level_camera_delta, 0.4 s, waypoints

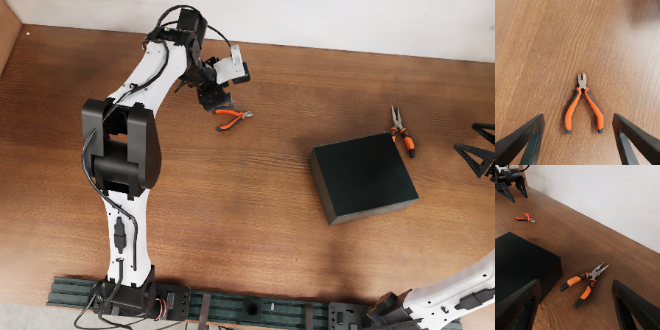R 481 620 329, -65 31 70, 73 -3 69, 65. L -42 697 487, 49 86 13, 22 2 -98, 66. Camera 803, 1 92 39, 100 -1 0

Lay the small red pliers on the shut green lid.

R500501500499500500501 L500534496496501502501
